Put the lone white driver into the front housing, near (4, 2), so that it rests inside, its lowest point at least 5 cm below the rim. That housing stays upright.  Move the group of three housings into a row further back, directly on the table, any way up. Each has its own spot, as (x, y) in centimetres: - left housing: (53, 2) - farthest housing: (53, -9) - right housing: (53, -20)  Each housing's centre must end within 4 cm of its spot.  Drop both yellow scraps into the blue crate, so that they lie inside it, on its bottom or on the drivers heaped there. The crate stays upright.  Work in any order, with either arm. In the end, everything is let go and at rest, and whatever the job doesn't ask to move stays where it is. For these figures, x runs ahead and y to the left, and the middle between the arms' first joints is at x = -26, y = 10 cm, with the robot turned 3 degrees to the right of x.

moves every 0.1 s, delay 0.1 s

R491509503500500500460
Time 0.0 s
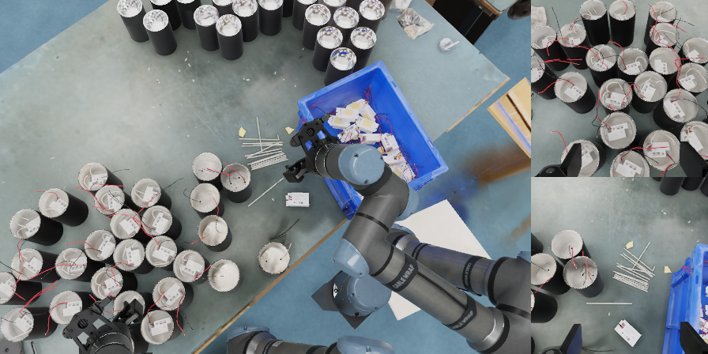C574 R520766339469589535576501565087 L408765243467588534574502567088

R481517507499499499460
R461535514498499498460
R445550520497498497490
R431563525497498496460
R422571528496497496463
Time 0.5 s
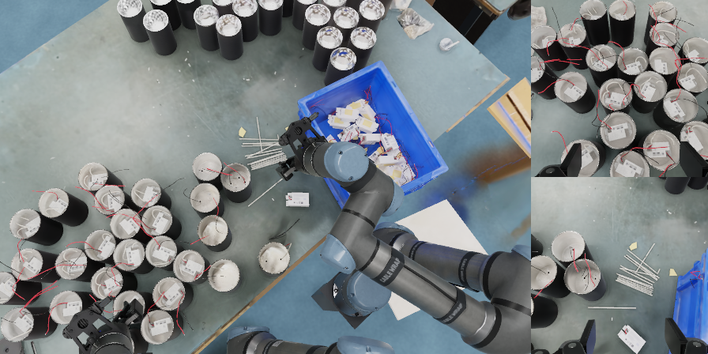C574 R512773342470589534576501565058 L408765243467588534574502567088

R417576529496497496476
R415579530496497496480
R414580530496497496485
R414580530496497496494
R419575528496498496500
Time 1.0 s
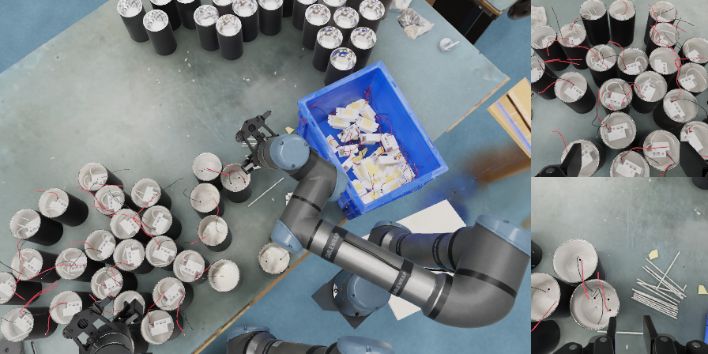C574 R488795351473592529574500567027 L408765243467588534574502567088

R424569526496498497500
R438556521497498497500
R451545517498499498500
R467530511
R479518507
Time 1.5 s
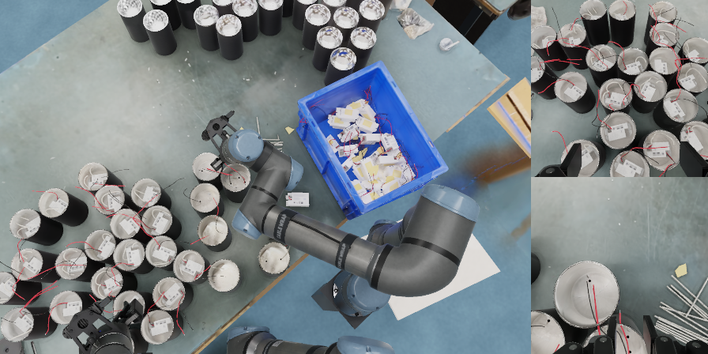C574 R467814359476594525573500569027 L408765243467588534574502567088

R488509504
R494504502
R497502501
R498501500
hold
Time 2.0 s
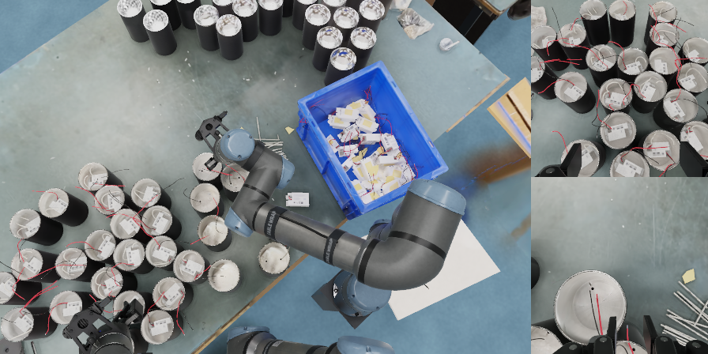C574 R463818360476594525572500569027 L408765243467588534574502567088

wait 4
R498513503
R495527505
R491543508
R490557510
R490555510
R491550510
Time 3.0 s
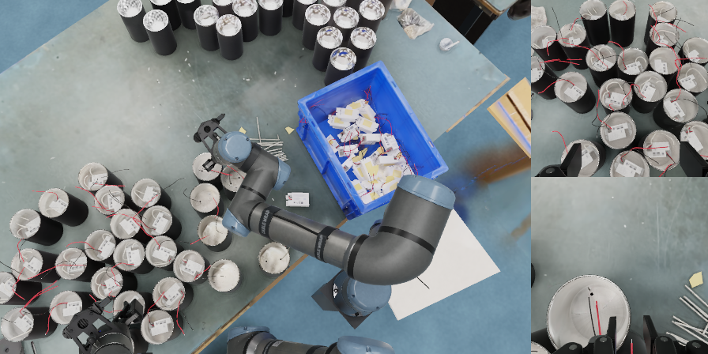C574 R461826362476594525572500569027 L408765243467588534574502567088

R494536507499500500472
R497524504499500500472
R499514502499500500472
R501507501
R501504500500499499480
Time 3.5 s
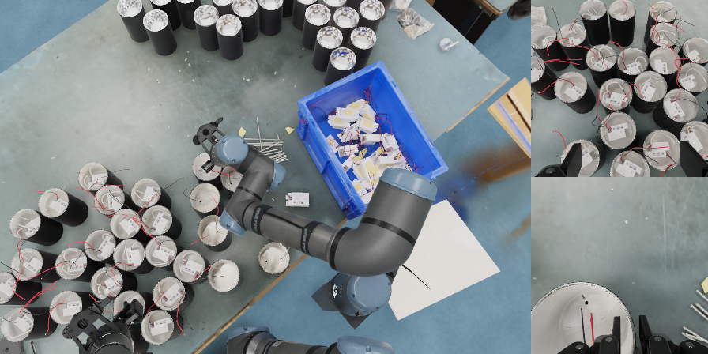C574 R458836364476594525572500569013 L408765243467588534574502567088

R502503500500500499492
R502494500500500499493
R502486500500500499493
R502480500
R500474500
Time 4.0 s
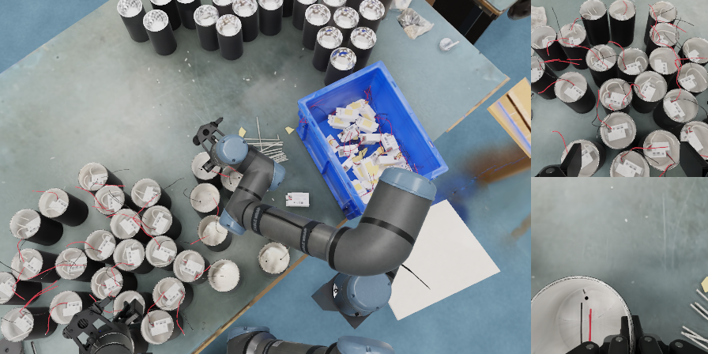C574 R459836363477594524572500569006 L408765243467588534574502567088

R499477501
R499483501
R499489500
R499492500
R499494500
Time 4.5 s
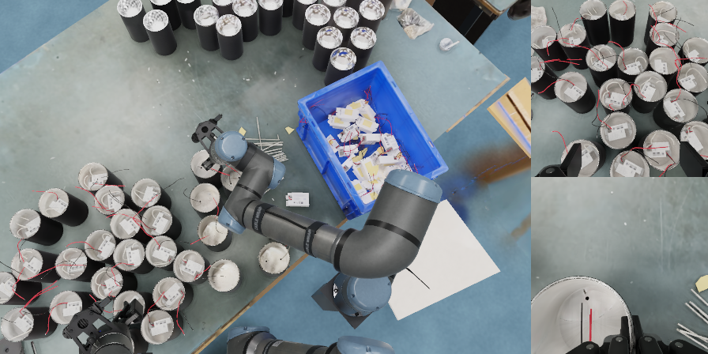C574 R459831363477594524572500569006 L408765243467588534574502567088

R499495500
R499497500
hold
hold
hold
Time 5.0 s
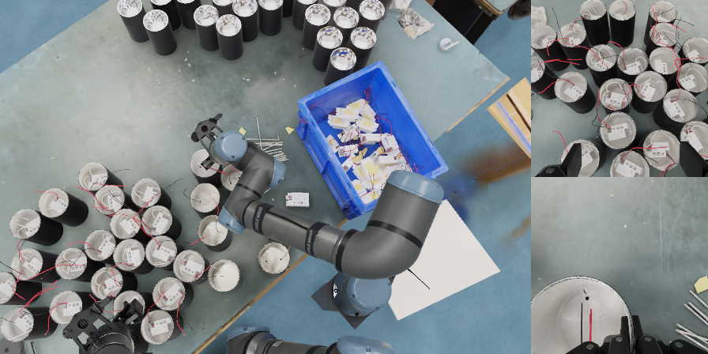C574 R459830364477594525572500569006 L408765243467588534574502567088

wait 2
R493501511
R485502522
R469502545
R457502565
R446502581
R439502591
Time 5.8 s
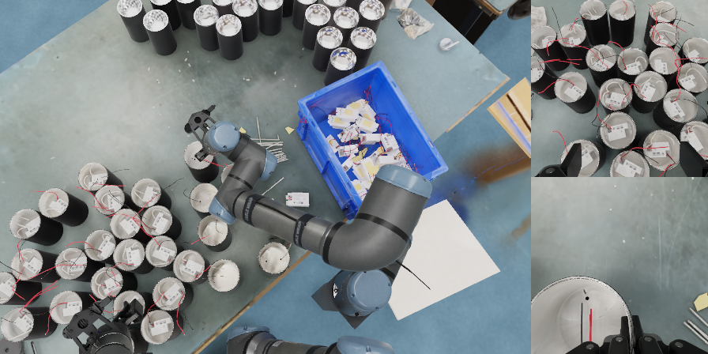C574 R452829372476594525572500569006 L408765243467588534574502567088

R441503589
R444503584
R457510566
R467516550
R480522532
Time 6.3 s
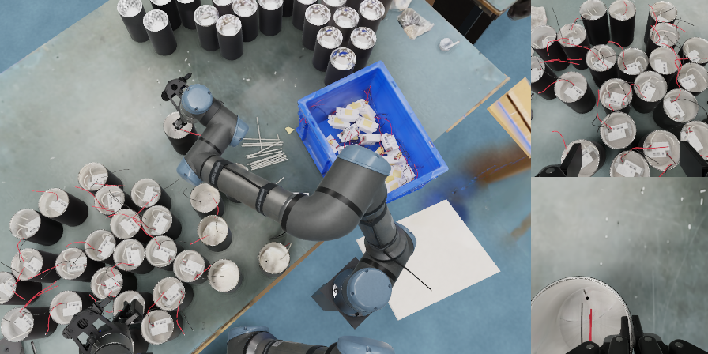C574 R435830397476594525572500569006 L408765243467588534574502567088

R489526519
R495522510
R498516506
R499510503500500500521
R500506502499500500521
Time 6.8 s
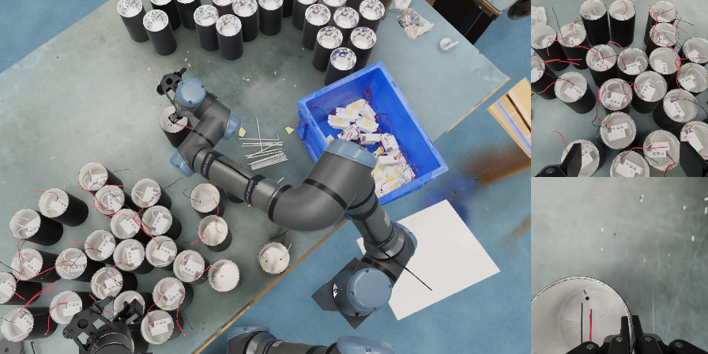C574 R431835403477594525572500569006 L408765243467588534574502567088

R500504501499500500521
R501503501499500500521
R501503501500500500518
R501503500
hold
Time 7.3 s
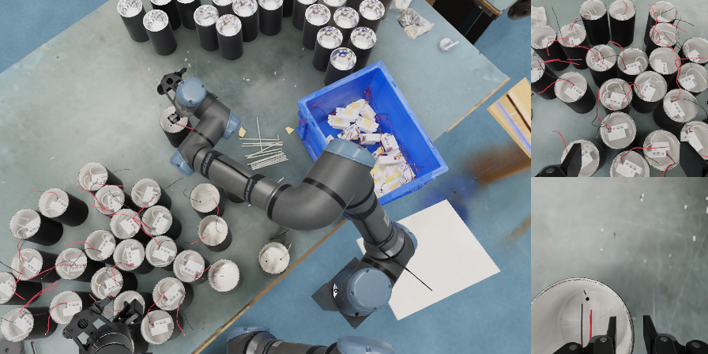C574 R431836404476594525572500569027 L408765243467588534574502567088

hold
hold
hold
hold
hold
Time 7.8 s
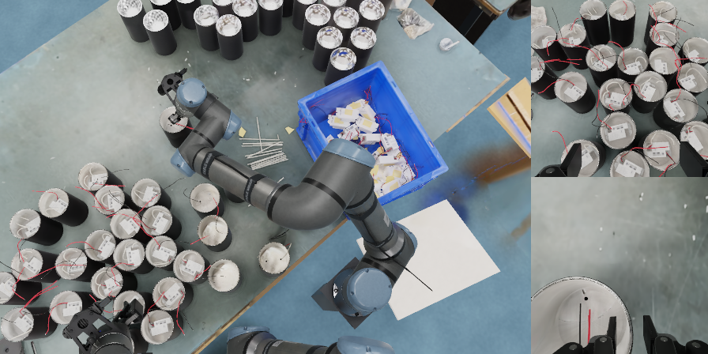C574 R431837404476594525572500569027 L408765243467588534574502567088

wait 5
R503488498
R505477495
R510458481
R515442468
R517440446
R518442428
R518454413
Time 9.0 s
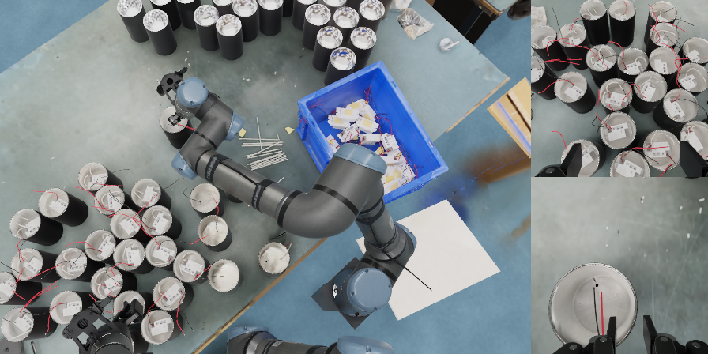C574 R434825397476594525572500569027 L408765243467588534574502567088

R518466402
R519480396
R519491393
R519498391
R519502391
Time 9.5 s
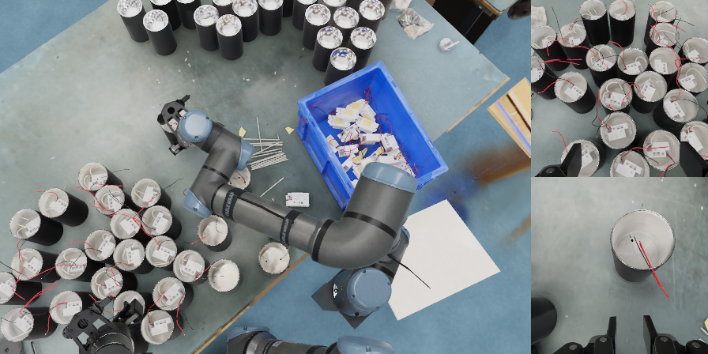C574 R439815368476594525572500569027 L408765243467588534574502567088

R519505391
R519506391
R517506400
R516506408
R513505427
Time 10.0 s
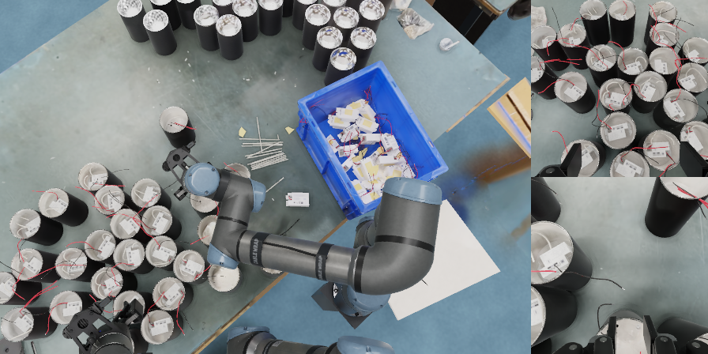C574 R444816335476594525572500569027 L408765243467588534574502567088

R511504443
R508503463
R505502478
R503501488
R502501494
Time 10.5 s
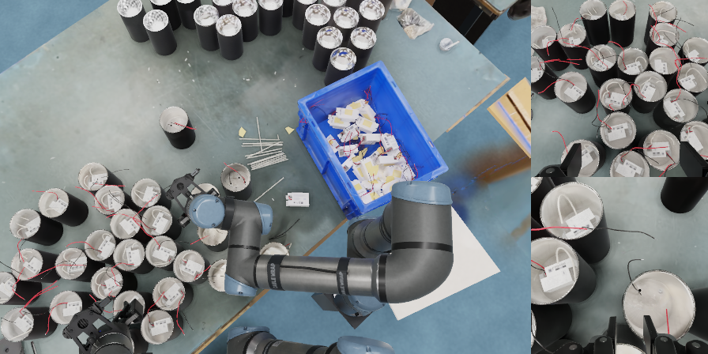C574 R446817319476594525572500569027 L408765243467588534574502567088

R501500498
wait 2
R500500502
R500500502
R499500502
R499500502
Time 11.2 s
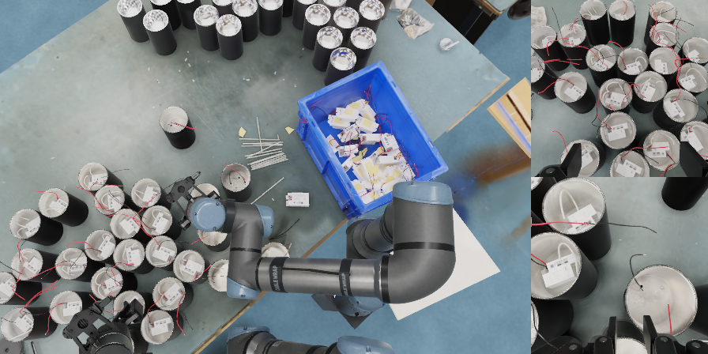C574 R447817317476594525572500569027 L408765243467588534574502567088

hold
hold
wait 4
R498509501
R496517503
R493532507
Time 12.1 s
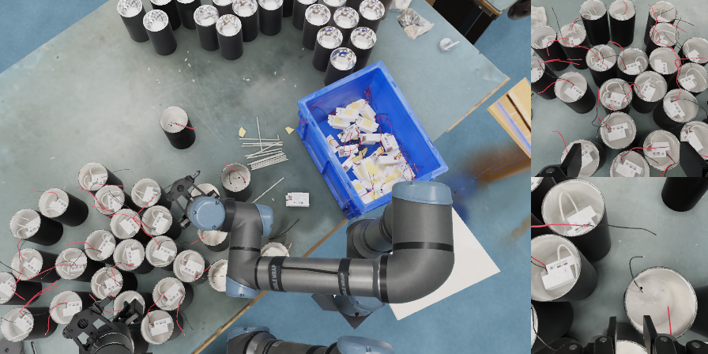C574 R446817318476594525572500569027 L408765243467588534574502567088

R491545510
R490549512
R490550512
R491543510
R493536509
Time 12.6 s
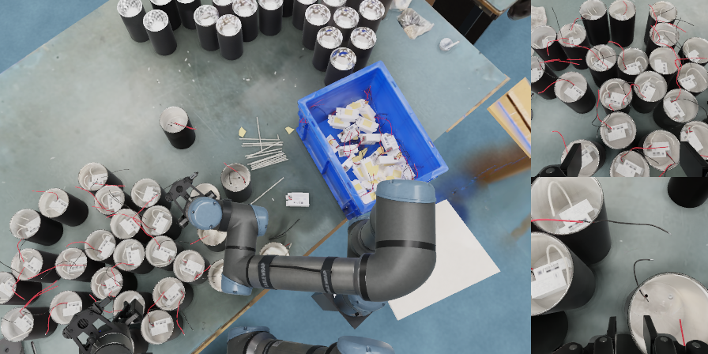C574 R443829321476594525572500569027 L408765243467588534574502567088

R496525506500500499472
R498516504500500499472
R500510502500500499472
R501505501
R501503501500500500480
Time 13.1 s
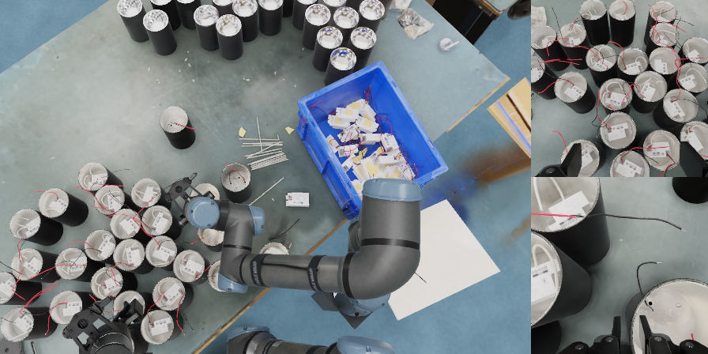C574 R441836322476594525572500569013 L408765243467588534574502567088

R501502501500500500493
R501494500500500500493
R502485500500500500493
R502480500
R501474500
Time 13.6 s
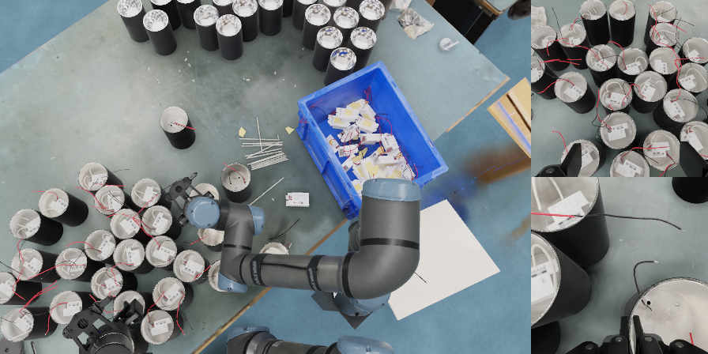C574 R442836323477594525572500569007 L408765243467588534574502567088

R499477500
R499483500
R499489500
R500492500
R500495500
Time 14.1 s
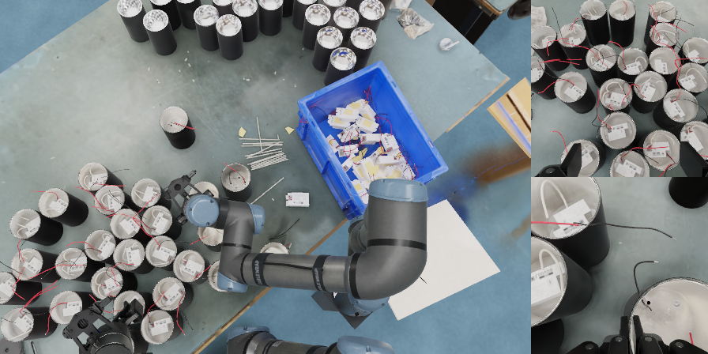C574 R442831323477594525572500569007 L408765243467588534574502567088

R500497500
hold
hold
hold
hold
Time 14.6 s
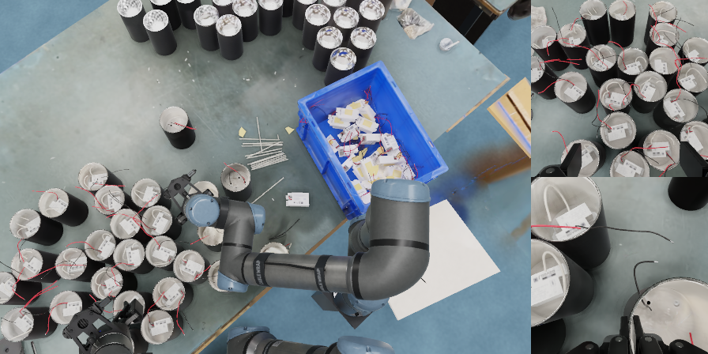C574 R442829323476594525572500569007 L408765243467588534574502567088

hold
R500502500
R500502500
R501502500
R501502500
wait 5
R493500509
R486500518
R470499537
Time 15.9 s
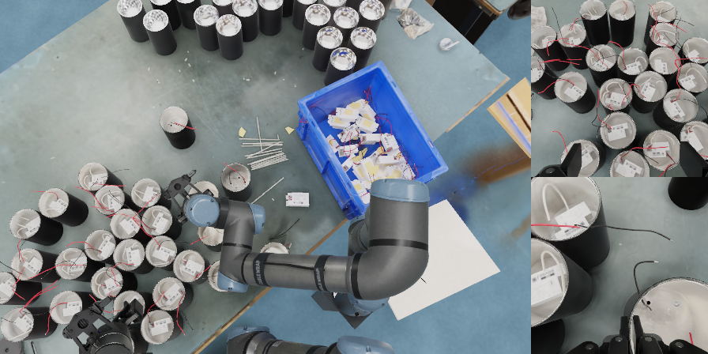C574 R442830323476594525572500569007 L408765243467588534574502567088

R457499553
R443499565
R434499573
R427499576
R422499577
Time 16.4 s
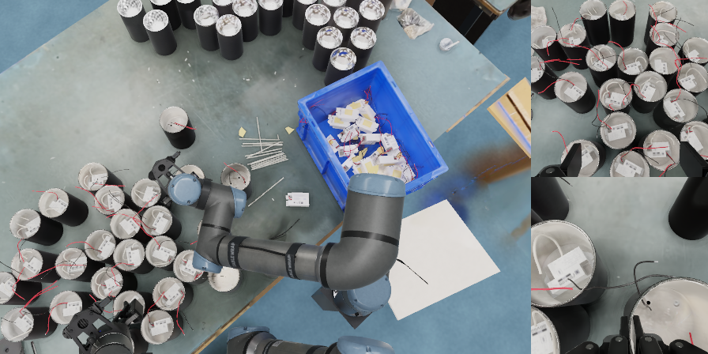C574 R428830338476594525572500569007 L408765243467588534574502567088

R421500576
R421500574
R429501566
R437502559
R452508545
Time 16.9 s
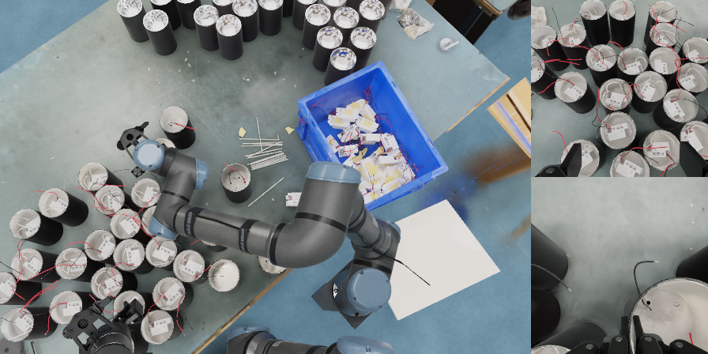C574 R406830360476594525572500569007 L408765243467588534574502567088

R465514533
R478519521
R487522512
R493517507
R496511504
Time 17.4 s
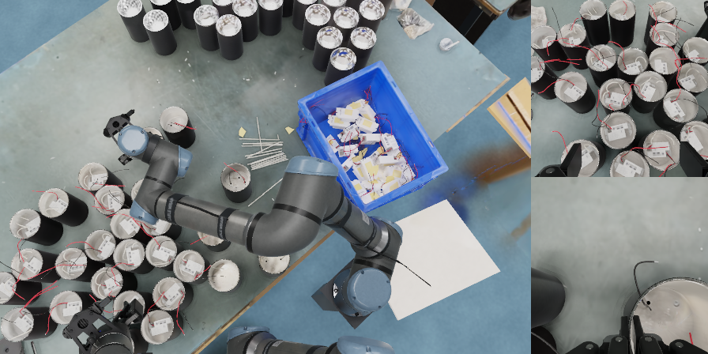C574 R396833369477594525572500569007 L408765243467588534574502567088

R497506502500500500521
R498502501500500500521
R499502501500500500521
R500502500499500500521
R500501500499500500517
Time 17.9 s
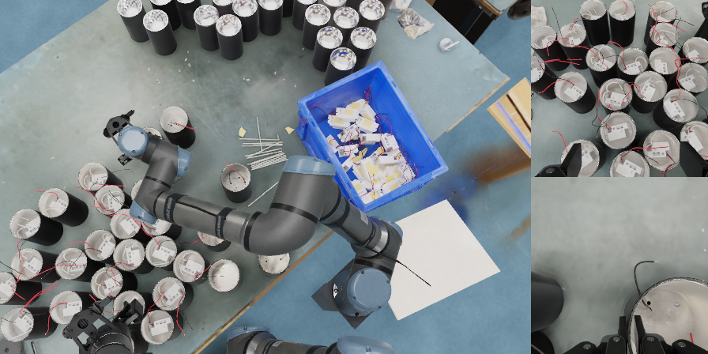C574 R395836370476594525572500569017 L408765243467588534574502567088

hold
hold
hold
hold
hold
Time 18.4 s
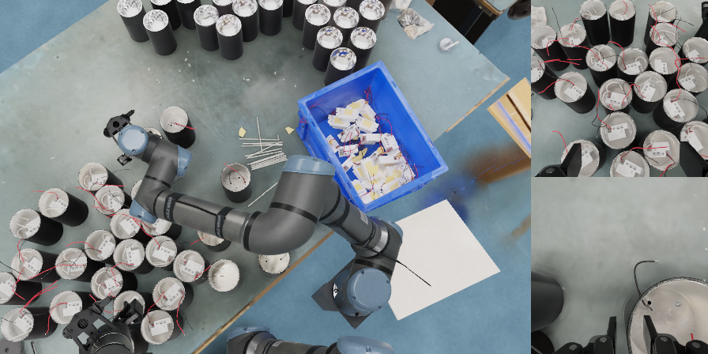C574 R395837370476594524572500569027 L408765243467588534574502567088

hold
R503487497
R506475494
R522456488
R536440483
R560439480
R579442478
R595455478
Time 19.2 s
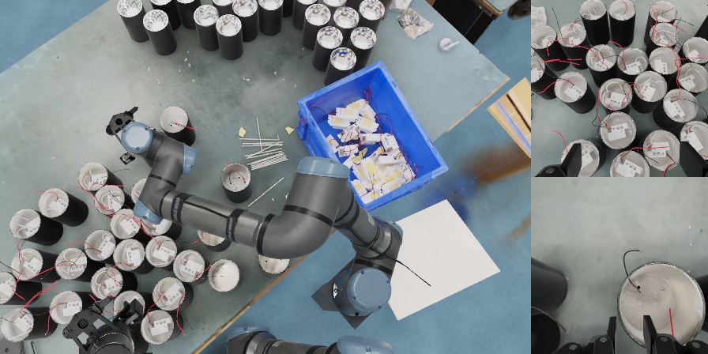C574 R403824367476594524572501569027 L408765243467588534574502567088

R605467478
R611481478
R614491478
R616499478
R617503478
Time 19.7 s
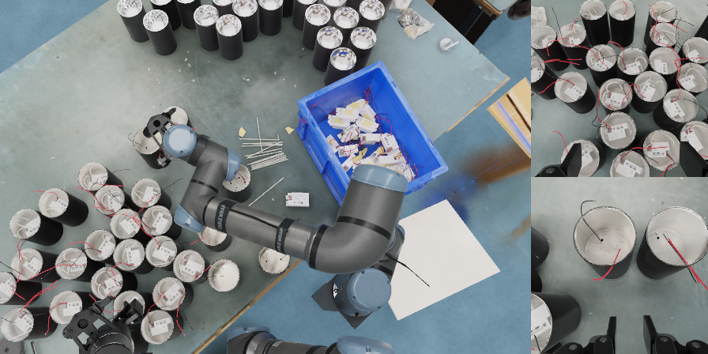C574 R430814361476594524572500569027 L408765243467588534574502567088

R617505477
R617506477
R609506479
R600506480
R581506484
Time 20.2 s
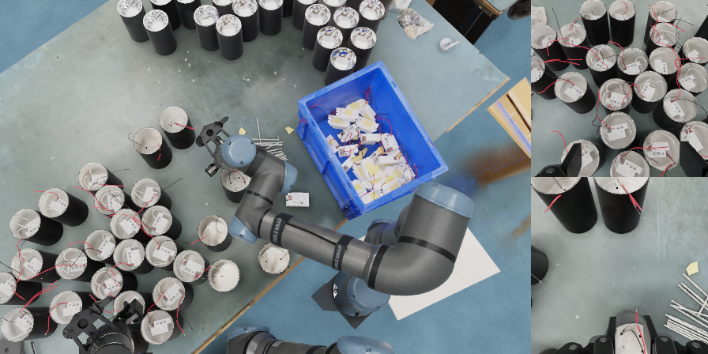C574 R464815354476594524572500569027 L408765243467588534574502567088

R564505487
R542503491
R526502495
R514501497
R507501498
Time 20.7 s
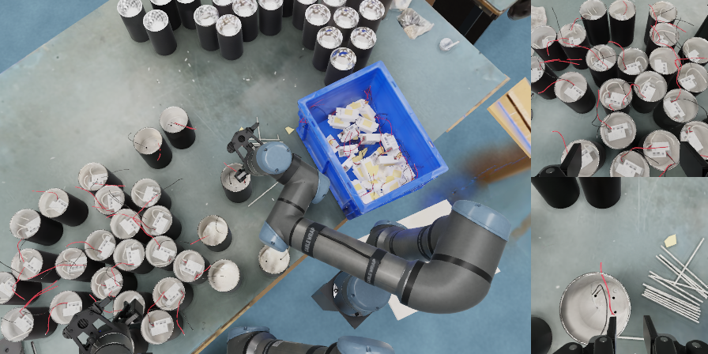C574 R485816350476594524572501569027 L408765243467588534574502567088

R504501499
R502501499
hold
hold
hold
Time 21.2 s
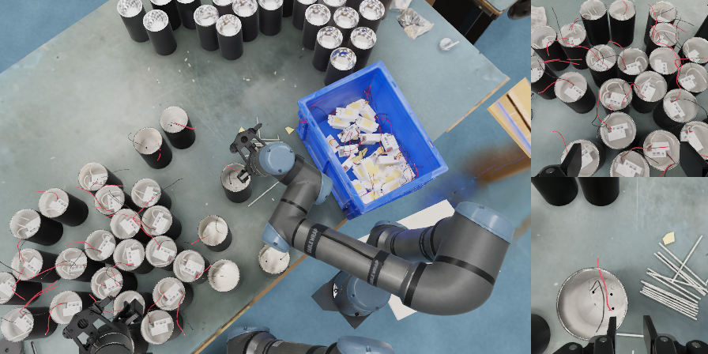C574 R487816350476594524572500569027 L408765243467588534574502567088

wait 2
R497509502
R495518504
R491533508
R489546511
R488550512
R488550512
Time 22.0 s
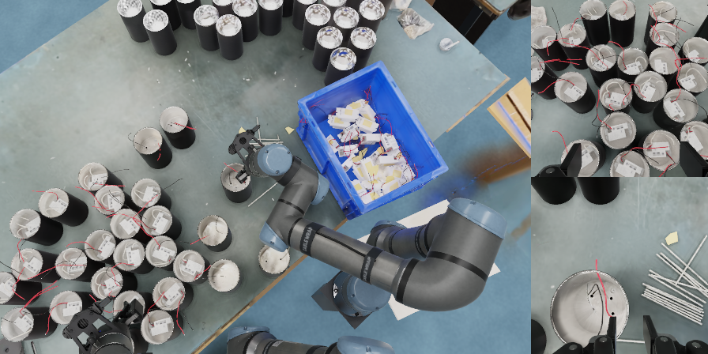C574 R485821351476594524572501569027 L408765243467588534574502567088

R490543510
R492536508
R495525506500500500472
R497516504500500500472
R498510502500500499472
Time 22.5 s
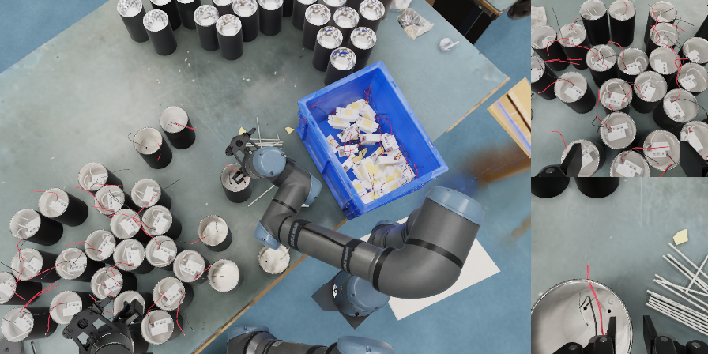C574 R482835354476594524572501569027 L408765243467588534574502567088

R499506501
R500503500500500499480
R500502500500500500493
R500502500500500500493
R501502500500500500493
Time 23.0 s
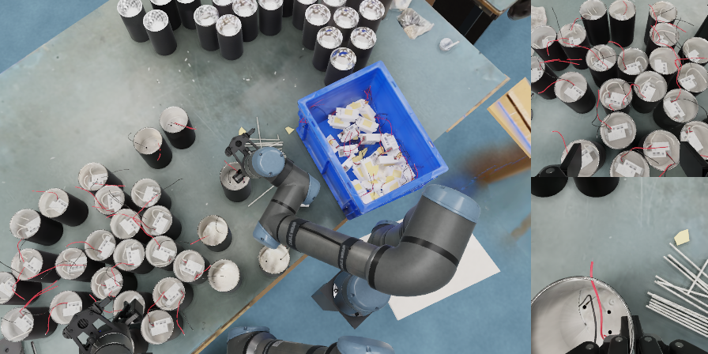C574 R481836355476594525572500569007 L408765243467588534574502567088

R501502499
R501501499
R502501499
R502501499
R502501499
R502501499
R502501499
R502501499
R502493499
R502485499
R502479499
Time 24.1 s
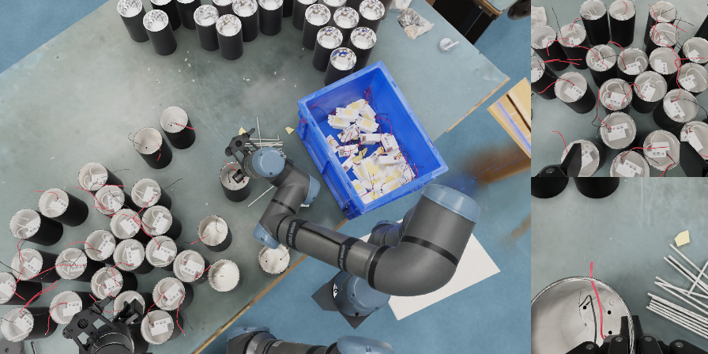C574 R481836355476594525572500569007 L408765243467588534574502567088

R500474500
R499477500
R499483500
R499489500
R499492500
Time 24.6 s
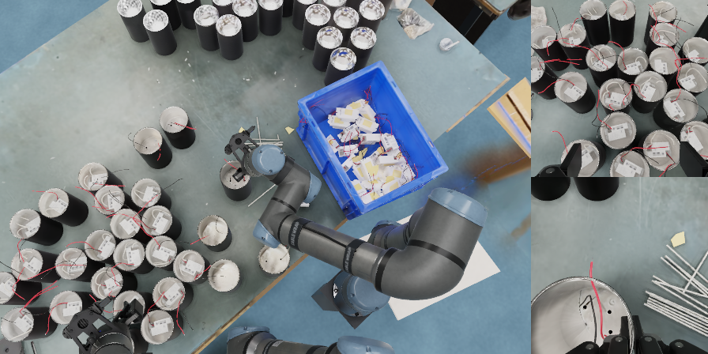C574 R482831354477594524572500569007 L408765243467588534574502567088

R499494500
R499496500
R499497500
hold
hold
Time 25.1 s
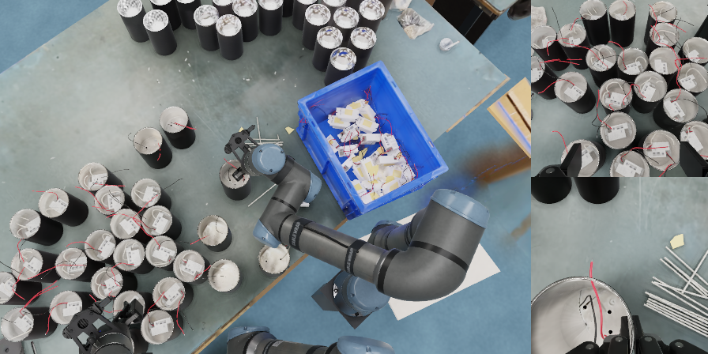C574 R482830355476594525572500569007 L408765243467588534574502567088

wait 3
R496502513
R493502525
R485502551
R479502573
R474501592
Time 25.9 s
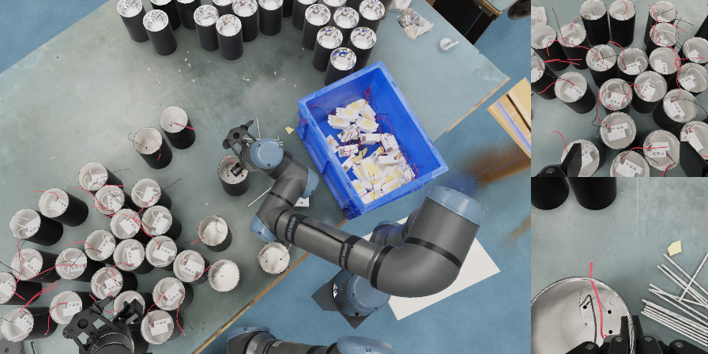C574 R480829360476594525572500569007 L408765243467588534574502567088

R470501604
R468502611
R467502614
R459503611
R451503607
